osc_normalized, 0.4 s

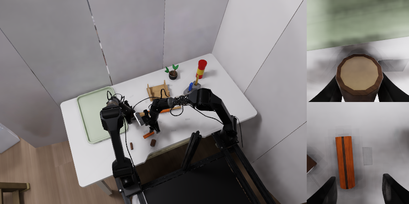R 221 88 64, -2 25 -97, 99 12 1, 45. L 356 140 19, -8 -45 -89, 98 -17 0, 34. Camera -333 279 1292, 49 -20 -85, -38 -92 -1

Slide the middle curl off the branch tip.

[0.218, -0.251, 0.038, 0.001, -0.005, -0.153, 0.02, 0.000, 0.000, 0.000, 0.000, 0.000, 0.000, 0.55]
